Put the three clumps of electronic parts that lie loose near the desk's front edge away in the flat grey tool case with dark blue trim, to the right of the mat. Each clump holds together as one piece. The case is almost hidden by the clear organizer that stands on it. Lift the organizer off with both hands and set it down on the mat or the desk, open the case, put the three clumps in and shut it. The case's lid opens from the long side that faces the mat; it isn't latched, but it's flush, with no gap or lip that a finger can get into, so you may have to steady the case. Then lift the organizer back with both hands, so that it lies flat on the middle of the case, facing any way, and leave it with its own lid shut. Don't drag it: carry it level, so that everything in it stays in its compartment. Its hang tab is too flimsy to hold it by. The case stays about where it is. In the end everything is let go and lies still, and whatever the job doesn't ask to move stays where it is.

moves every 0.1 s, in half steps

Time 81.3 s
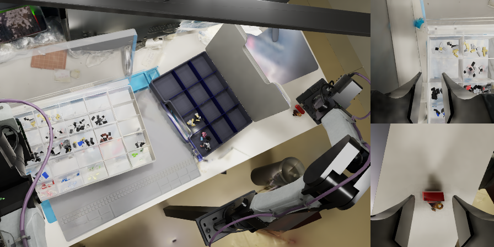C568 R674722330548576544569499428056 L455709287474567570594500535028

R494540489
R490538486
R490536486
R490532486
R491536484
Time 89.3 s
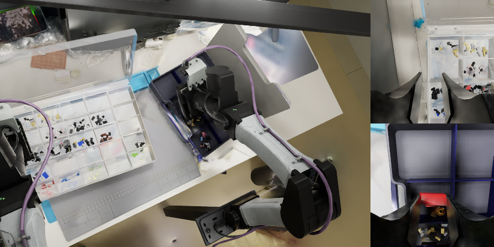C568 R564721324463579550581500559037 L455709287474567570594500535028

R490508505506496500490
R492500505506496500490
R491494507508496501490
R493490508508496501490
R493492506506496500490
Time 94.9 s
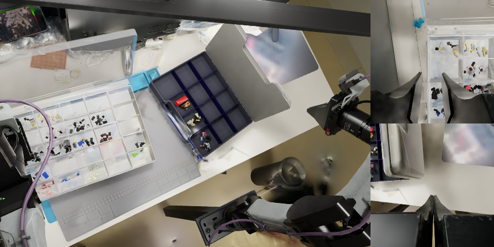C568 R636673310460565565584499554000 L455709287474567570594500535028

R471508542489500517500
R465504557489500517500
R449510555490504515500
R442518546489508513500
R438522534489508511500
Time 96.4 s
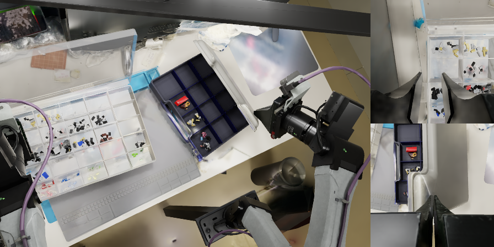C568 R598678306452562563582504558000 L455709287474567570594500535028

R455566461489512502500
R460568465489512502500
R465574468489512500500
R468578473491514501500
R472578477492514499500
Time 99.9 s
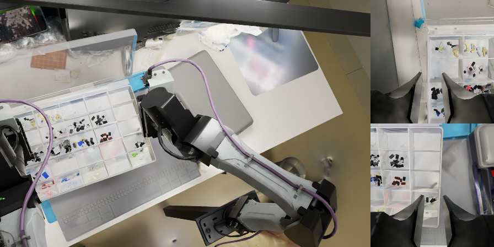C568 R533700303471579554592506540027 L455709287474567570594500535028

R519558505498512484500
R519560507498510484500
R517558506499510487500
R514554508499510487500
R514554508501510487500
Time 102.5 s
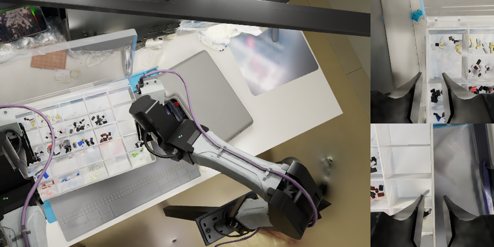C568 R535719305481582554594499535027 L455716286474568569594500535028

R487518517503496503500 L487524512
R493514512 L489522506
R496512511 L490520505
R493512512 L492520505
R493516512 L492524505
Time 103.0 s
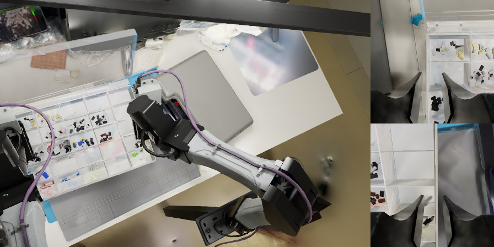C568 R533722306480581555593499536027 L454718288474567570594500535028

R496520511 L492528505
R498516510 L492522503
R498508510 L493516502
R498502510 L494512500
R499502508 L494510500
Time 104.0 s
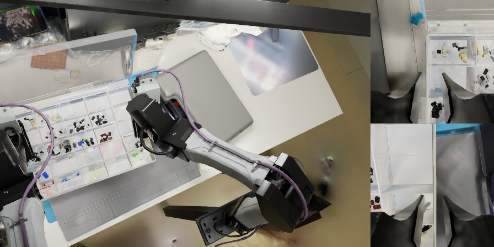C568 R533724308480581555593499537027 L453721289474567570593499536028

R495500496
R497500497
hold
hold
hold
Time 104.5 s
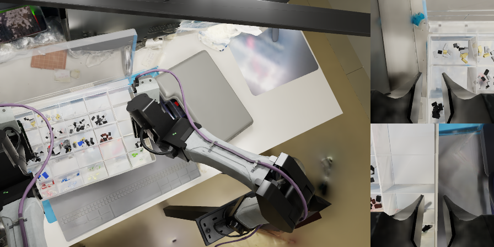C568 R533725307479581554593499537027 L453721289473566570593500536028

hold
R500500500500500500473 L502500501498500499472
R500500500500500500473 L502500501498500499472
R500500500500500500486 L502500501498500499486
R494498498 L507500503
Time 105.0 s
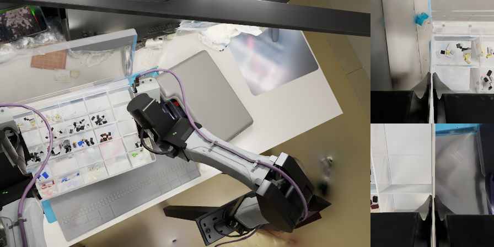C568 R534725308480581555593498537002 L452721288472566569593501537003

R494498498 L506500502
R496498499 L506500502
R496498500 L506500502
R496498500 L504500501
R496498500
R496498500
R496498500
R496498500
R496498500 L504500500
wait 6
R497468501 L503470499
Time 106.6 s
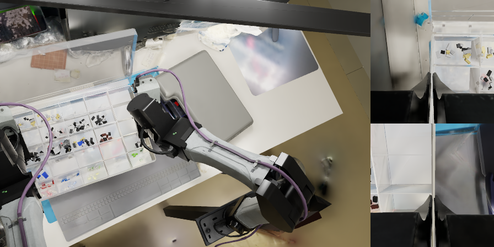C568 R534725308480581555593498537002 L452721289472567569593500537003

R497436501 L503440499
R497406501 L503410499
R496380505 L501382503506502502499
R494358511511500506499 L498358510513502505499
R495348513514502508499 L501346515517502506499
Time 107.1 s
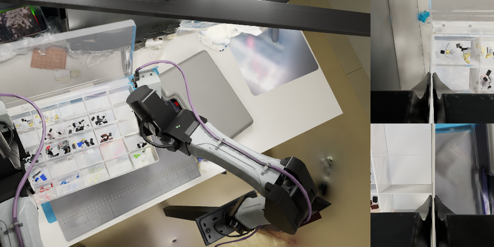C568 R533715306481585549593499538002 L452711287474573564592500538002

R503348514514502508499 L509348516517502506499
R512352513513502505499 L515354516515502506499
R538370519511504504499 L540372524513504505499
R562386523511504504499 L564388533513504505499
R564410522511502504499 L570412531513504505499
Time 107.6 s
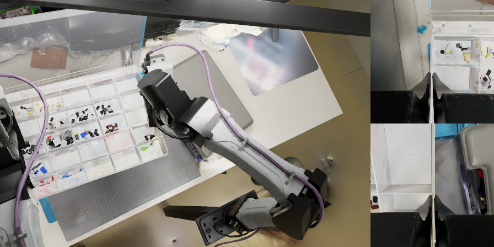C568 R538698309482585550593499536002 L456694290475572565593500536002

R570428524511502504499 L576430531513502505499
R570440531512500507499 L575438533513500505499
R564448533514500509499 L570440535514500508499
R571452533515502510499 L576442542514502509499
R573456534515502510499 L578448543514502509499
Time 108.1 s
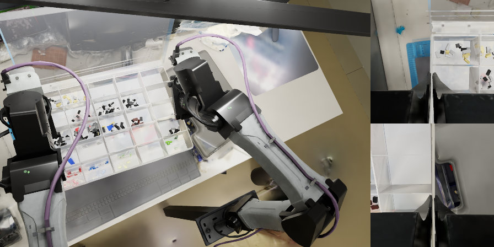C568 R553695313483586548594499535002 L471691295476572565594501534002

R566462534516502508499 L572456540512502507499
R569464537517500506499 L575462546512502507499
R570466540517500506498 L578468549511502506499
R567464538517500506498 L572466547511502506499
R568462541519500507498 L575464550511502504499
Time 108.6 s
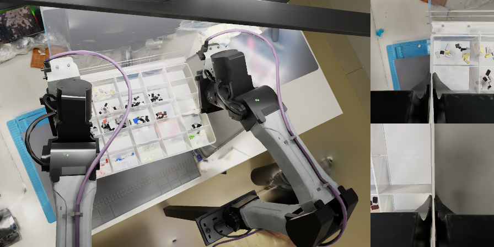C568 R568695317484587546595501532002 L486690302476573565595502532002

R570462542519500507498 L577462546511500504499
R565462538519498507498 L572466542511500504499
R569462539519498505498 L575468544511500504499
R569464537518498505498 L575468544511500504499
R565464538517498506498 L572468542511500504499
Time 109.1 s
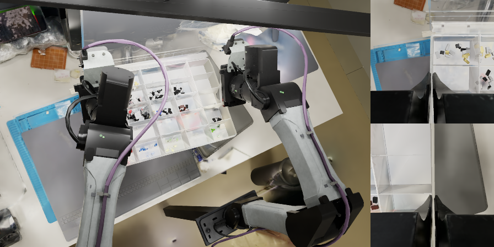C568 R583695322484587546596502530002 L501689309477572565595503530002

R567464538518498505498 L574470541509500504499
R568464541516498504498 L575470539509498504499
R560466540516496504498 L569472537507498503499
R562466545516494504498 L572476536507496503499
R566466545514494503498 L574478537507496503499
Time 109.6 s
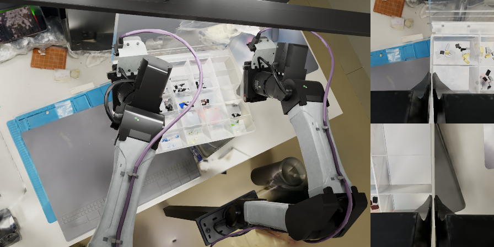C568 R598695327484587547596504526002 L515688317479572566596505526002

R562464545514494503498 L571476533508496501499
R565464542515494501498 L575480533506496500499
R566468540512494502498 L576480531506496500499
R559470535512494502498 L568482528504496501499
R556490534510494502498 L565504525506496500499
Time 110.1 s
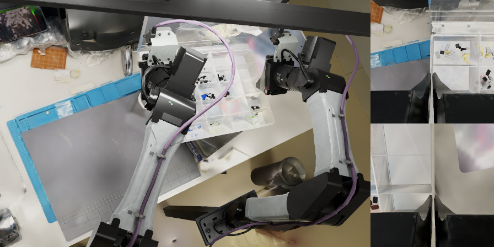C568 R613696333484586548597504525002 L530688324480572566597505525002

R551510530510494502498 L561522521
R531504525510492502498 L542516514506496502499
R516514525512494502498 L527524514507496503499
R498520521514494503498 L511526511509496504499
R493524519516494504498 L503528510509496504499
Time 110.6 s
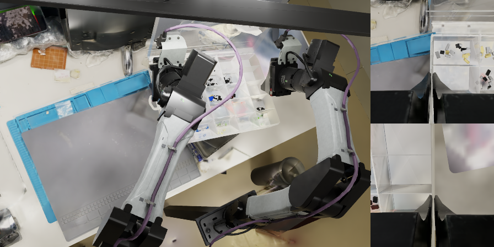C568 R620703334485587546597504525002 L537696325480574564597504525002

R493524519514494503498 L503530510511496504499
R492514521516496504498 L504518512514496503499
R493504523516496504499 L505510515514498503499
R492500521516496504499 L504502512514498503499
R492496521515496506499 L502498511514498503499
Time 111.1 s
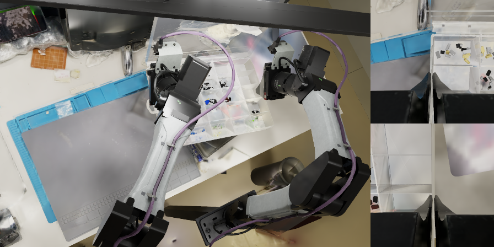C568 R620710335485587547597503526002 L537704325480574564597504525002

R490498520513496505499 L503498510514498503499
R491502514511496506499 L502502505511498504499
R488508508509496505499 L502506501509498505499
R488510504506496507499 L501508498507498505499
R489508500502496505499 L500506496504498506499
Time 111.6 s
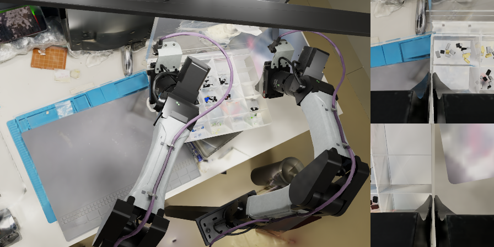C568 R620711337484584552596502526002 L537705327480572567596503526002

R491504496 L500504494504500506499
R491504495 L500504494502500505499
R492502493 L500504494502500505499
R492502493 L500504494502500505499
R490502492 L500504494
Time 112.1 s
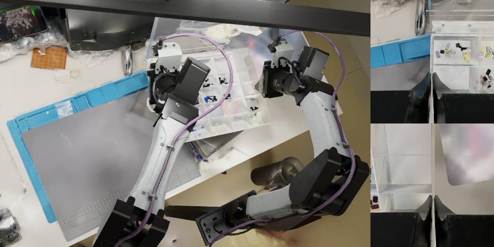C568 R620711338484584552596502527002 L537705327480571567596503527002

R490502492 L500502494
R493502491 L500502494
R495502492 L500502496
R495500492 L500502496
R495500492 L500502496
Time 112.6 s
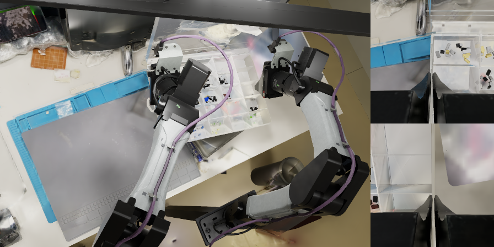C568 R620711338483584552596502527002 L537705327479570568596503527002

R495500492 L500502496
R495500492 L500502496
R495500492 L500502496
R494500493 L500502496
R494500493 L500502496
R495498496 L500502496
R495498496 L500502496
R495498496 L499502497
R495498496 L499502497
R497498497
R497498497
R497498497
R497498497
R496498499
R496498499
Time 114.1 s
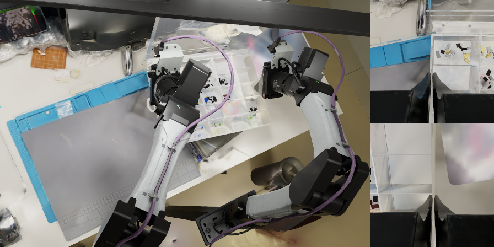C568 R620711337483584552596503527002 L537705327478570568596504527002

R496498499
R496498499500500500515 L500500500500500500515
R496496499500500500515 L500500500500500500515
R500496500501500498521 L502498501501500498522
R512496507504498491510 L496490509503498497511
R516482508504498489506 L496476511505498498506
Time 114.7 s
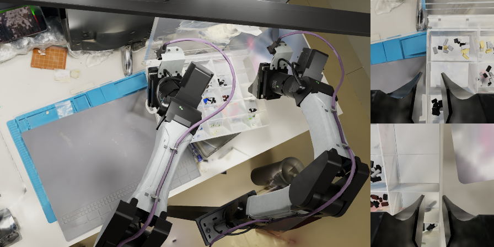C568 R617711336478584550596510526025 L538706325478571566596506526026

R521470508505498487500 L496462511505498498500
R521442512505498487500 L496434511505498498500
R522416515508498486500 L495408513506498496500
R521382519510496485500 L497384518508498495500
R520366514509496482500 L494380515508498497500
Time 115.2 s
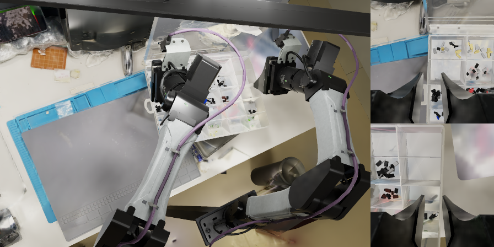C568 R616698336477583551596510527026 L538691325479570568597505526026

R508380507513486473506 L470404484503498499510
R497406501514476464506 L443438453497498501510
R495444496511472459509 L425472433493496502518
R507462505512474457506 L421456433503496499512
R520470514515478454500 L417434449514494492507
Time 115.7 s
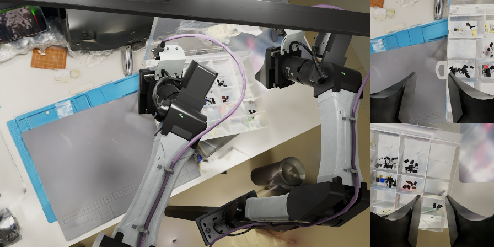C568 R608682335474581552591502542036 L530686312477575561597510524046

R533478519516486459500 L439436479520496493500
R532472523520486458505 L447442488523496491512
R531468527523484457505 L449452489523498491512
R524466526523480455500 L437456474520498493508
R528472528522486459500 L448448491523496491500
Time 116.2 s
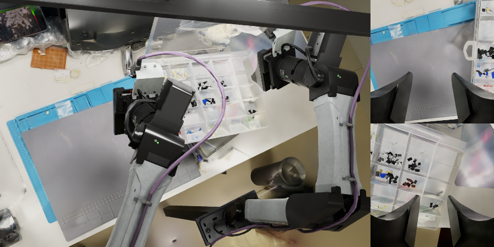C568 R603679334475581553584491554041 L519684300476577560596511524058

R529472530522486459506 L450440492525496490512
R529472530523486457506 L449444489524498492512
R524468533525482456500 L436454471520498493507
R528472532524488460500 L449452487522496493500
R523466535527484457506 L470452510524498494500
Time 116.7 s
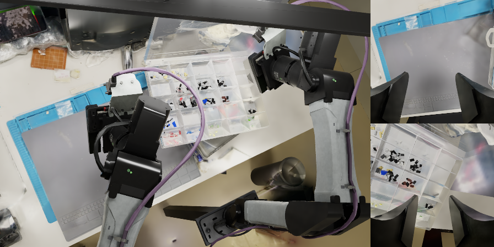C568 R600675333475580555575480563047 L510680290477576561596509525070

R518460537531478452506 L489460528522498493500
R507456537535472447509 L492470531519498494500
R507450539538470446505 L490472531519496494500
R507448543540470445508 L490472531519496494500
R507450548540470445506 L491472529517496496500
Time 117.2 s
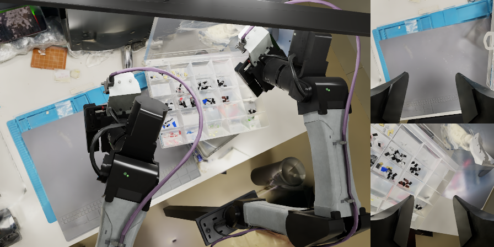C568 R592670332475577558555462574060 L509678292478574564596507525070

R505450549542470445509 L496474522514498497500
R504448551542470445506 L499478515511500498500
R502444550544470446508 L501482509510500497500
R502440552546470447506 L500486504507500498500
R499436553545470449509 L499494502
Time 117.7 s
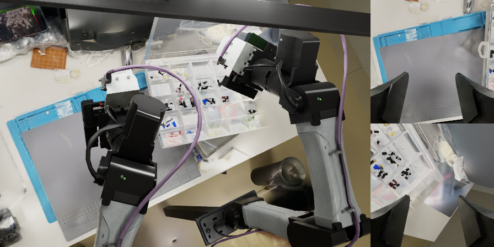C568 R585665332473574561525444579073 L508675294479570568596504526070

R497436552547470449506
R494434560547470449508 L501506498
R490428565547470449506 L499506497
R489428590543476454506 L499506497
R489426613537482459500 L499506497
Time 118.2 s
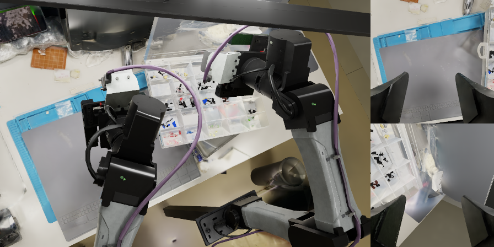C568 R577657334469570564496431572083 L509675294479569569596504526070

R499444611530492466500 L501506498
R506476609518500470500 L501506498
R512490599511504472500 L501504498
R513486601509506476500 L501504498
R521492581511508476500 L501504498
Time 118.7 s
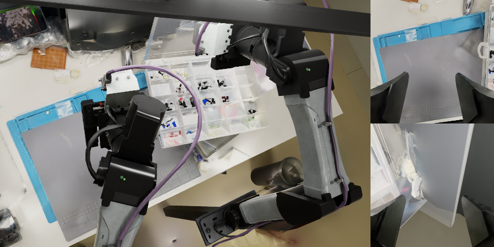C568 R572653349468569565488429569084 L508675294479570569596504526070

R525498569509510478500 L501504498
R528498566509510478500
R526492572510510478500
R527500570509510478500
R529506565509510478500
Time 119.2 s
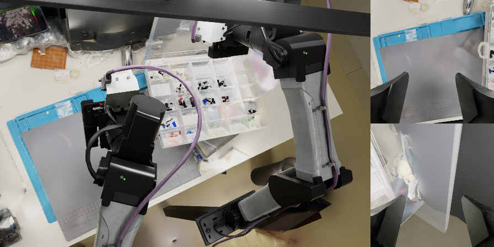C568 R570651353469571564487430571084 L508675294479570568596504526070

R532506563509510478500
R532504561509510478500
R532502563510510478500
R530504561510508478500
R532508555510508478500
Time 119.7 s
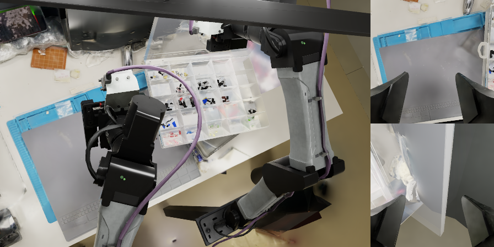C568 R569651356469572563486432572084 L508675294479570568596504526070

R534508551510508478500
R533508549512510481500
R533504549512510481500
R532504551512510481500
R532504551512510481500
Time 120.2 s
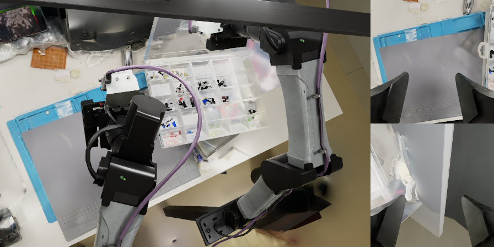C568 R569652358470572562485432572084 L508675294479570568596504526070

R532508544511510483500
R530502533510510485500
R523488524512508490500
R513490516511506494500
R506494511505504498500
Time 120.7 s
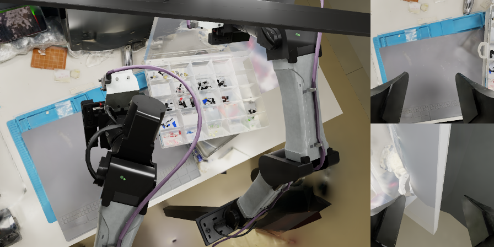C568 R572652362477572566482430569084 L508675294479570568596504526070

R502498505
hold
hold
hold
R504516500496500500500
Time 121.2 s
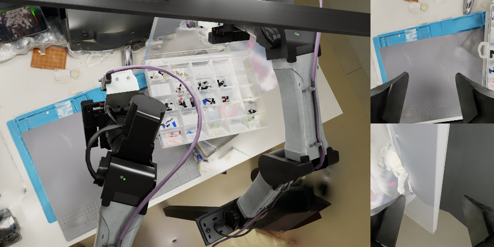C568 R573652363478571567482430569084 L508675294479570568596504526070

R513536501487502499500
R514552497484502498500
R511566494482502497500
R505570482480500497500
R501560475484498498500
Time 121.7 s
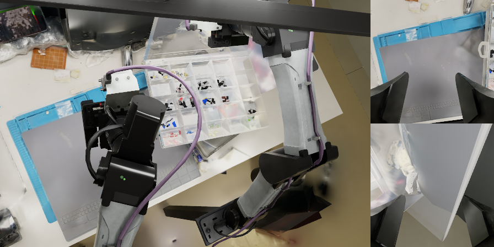C568 R576662363482577561482437575084 L508675294478570568596504526070

R505526459494498500500
R509500443
R517478417507498505500
R518464406517500506500
R518464402526500510493
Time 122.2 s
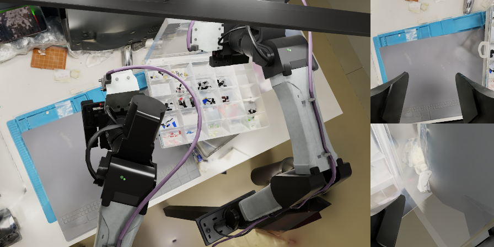C568 R579667352482578560481437576084 L508675294478570568596504526070

R515466405532500512493
R510468429532500512500
R506476434530500511495
R503484430528500511495
R504494422524500509500
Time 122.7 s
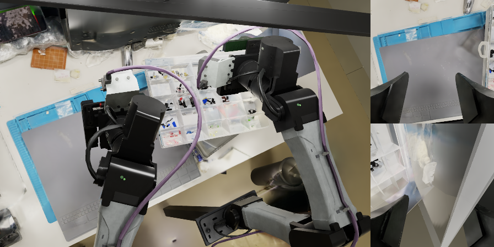C568 R584667336479568570484427566074 L508675294478570568596504526070

R507498419524500509500
R508502422524500509500
R509514420520500510500
R507522426516500508500
R507530430514502508500
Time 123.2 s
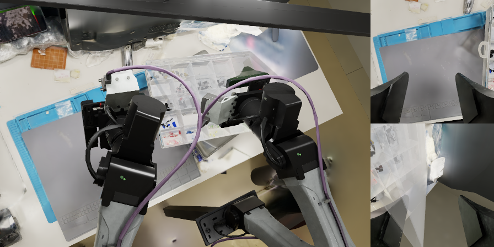C568 R587672320478561576485421560074 L508675294478570568596504526070

R506540434512502507500
R506550440511502506500
R506554445511502506500
R503544458511502506500
R502548467509502505500
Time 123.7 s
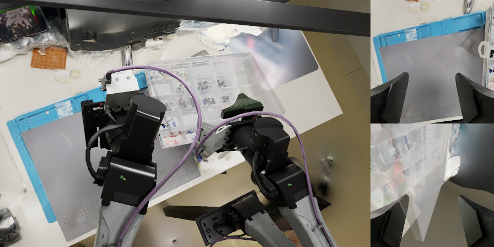C568 R589684309478560577485420558074 L508675294478570568596504526070

R501552470510502508500
R501554470508502507500
R501548468508500507500
R501526470510500508500
R501516468508502507500
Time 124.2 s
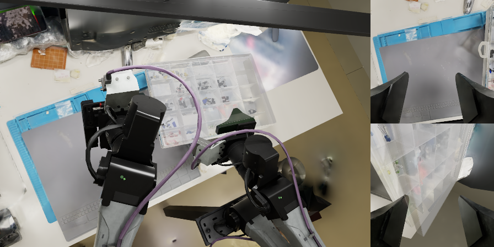C568 R590695302477559578486419557074 L508675294478570568596504526070

R504506456509502505500
R511506444
R521502427
R529498423494504500500
R532506433489506496500
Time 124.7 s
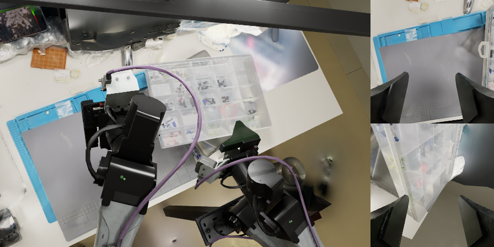C568 R589691293472552581488415551074 L508675294478570568596504526070

R538474435489508496500
R541444432493508497500
R538452446496508499500
R539482466495512496500
R545520483493516491500
